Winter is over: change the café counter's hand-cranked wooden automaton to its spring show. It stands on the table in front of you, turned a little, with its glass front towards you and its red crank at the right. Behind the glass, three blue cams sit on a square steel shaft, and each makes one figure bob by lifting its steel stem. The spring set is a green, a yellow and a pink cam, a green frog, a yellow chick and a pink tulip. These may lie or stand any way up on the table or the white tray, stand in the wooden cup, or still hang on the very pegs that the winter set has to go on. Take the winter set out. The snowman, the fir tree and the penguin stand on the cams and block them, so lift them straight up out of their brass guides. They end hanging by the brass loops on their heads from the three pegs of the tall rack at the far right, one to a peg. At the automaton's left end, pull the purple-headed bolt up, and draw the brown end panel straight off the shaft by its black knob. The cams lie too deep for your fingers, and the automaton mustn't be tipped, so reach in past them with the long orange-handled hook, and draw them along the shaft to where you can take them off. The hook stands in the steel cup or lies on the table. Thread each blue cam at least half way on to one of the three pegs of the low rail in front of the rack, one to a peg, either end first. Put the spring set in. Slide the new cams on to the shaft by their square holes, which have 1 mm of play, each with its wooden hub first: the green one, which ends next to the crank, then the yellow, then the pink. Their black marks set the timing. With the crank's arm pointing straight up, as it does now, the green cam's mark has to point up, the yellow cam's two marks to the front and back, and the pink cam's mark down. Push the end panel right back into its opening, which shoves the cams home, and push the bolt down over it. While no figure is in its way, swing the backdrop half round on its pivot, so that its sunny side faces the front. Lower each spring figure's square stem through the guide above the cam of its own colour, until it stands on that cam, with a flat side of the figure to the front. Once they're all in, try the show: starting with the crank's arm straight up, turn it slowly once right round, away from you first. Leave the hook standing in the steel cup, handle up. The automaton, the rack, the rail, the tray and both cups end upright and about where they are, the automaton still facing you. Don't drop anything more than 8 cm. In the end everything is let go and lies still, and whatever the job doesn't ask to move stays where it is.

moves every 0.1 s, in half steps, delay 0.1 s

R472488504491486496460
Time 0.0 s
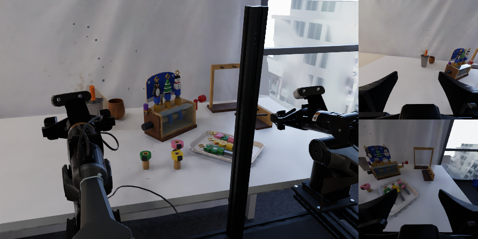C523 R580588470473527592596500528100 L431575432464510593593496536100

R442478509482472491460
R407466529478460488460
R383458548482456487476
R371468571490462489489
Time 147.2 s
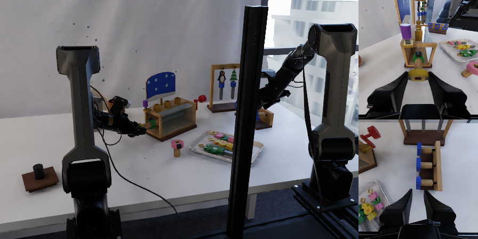C523 R577607531472585546592510537027 L461616504564546561569499428049

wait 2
L505500505
L510498509
L517500516
L520500519
L521498522
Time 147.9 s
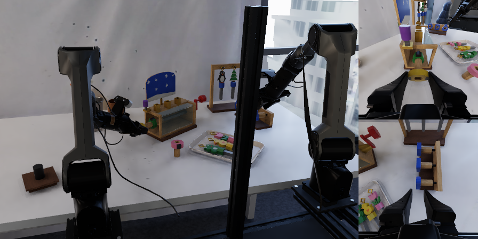C523 R577607531472585546592510537027 L463616506565546561569498428049

L521500524
L521500522
L520500519
L515500516
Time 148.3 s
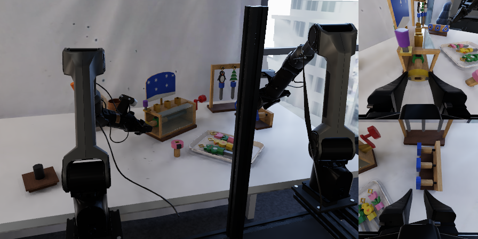C523 R577607531472585546592510537027 L467616510565546561569498428049

L509500513
L504500507
L501500502
hold
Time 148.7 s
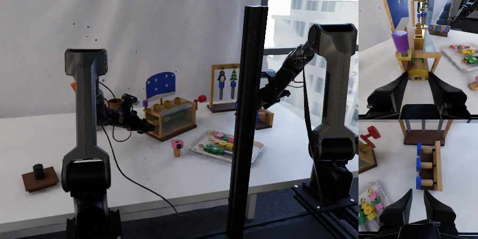C523 R577607531472585546592510537027 L468616511565546561569498428049

hold
L500500502500500502514
L500500502500500502512
L498502500500500500509
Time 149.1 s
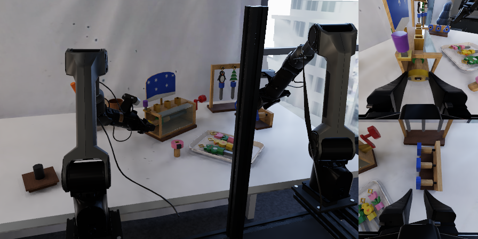C523 R577607531472585546592510537027 L469616512565546561569498428055

L499504498
L499504498
L499504498
L483494486
L470484472
L476468455499492512500
L488456441501484523500
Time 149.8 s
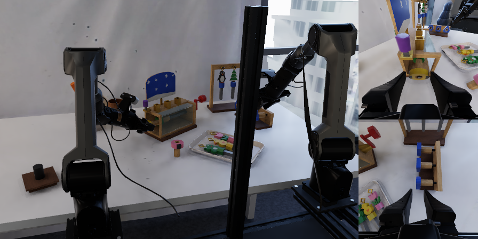C523 R577607531472585546592510537027 L466614510564546562570499429060

L520454435499472539507
L547456435498464551507
L563468435489464553500
L564476433482466549500
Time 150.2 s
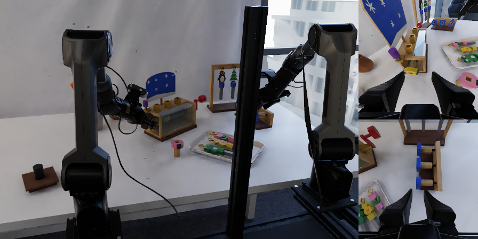C523 R577607531472585546592510537027 L471604500543558570578516439066

L560494432466468539500
L559508428453472532500
L559520428437474522500
L565526427425478511500
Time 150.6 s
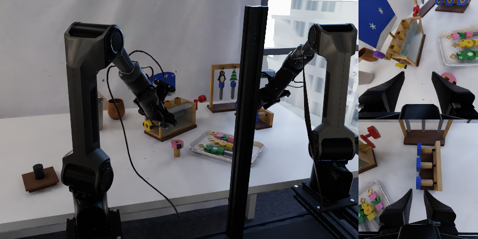C523 R577607531472585546592510537027 L482602489515576563582526449066

L562534431423482502500
L554538437424486498500
L539532450439492495500
L527524463454494495500
